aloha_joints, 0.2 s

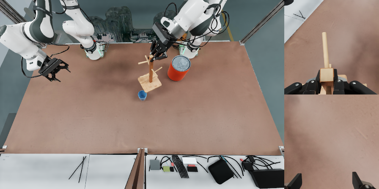R joints -7 -21 0 -132 14 115 -65, 467 -531 368, 13 19 -97, 80 -60 -1, 89. L joints -29 -18 -15 -125 -30 144 39, 419 72 494, 30 -60 -74, -90 -44 0, 23. Camera 854 33 1067, -34 -2 -94, 0 100 -2
[-0.511, -0.306, -0.260, -2.173, -0.526, 2.509, 0.672, 0.26, -0.127, -0.362, 0.005, -2.299, 0.238, 2.015, -1.131, 1.00]

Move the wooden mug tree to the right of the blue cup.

[-0.502, -0.175, -0.343, -2.064, -0.426, 2.554, 0.538, 0.00, -0.170, -0.325, -0.027, -2.175, 0.182, 1.917, -1.113, 1.00]
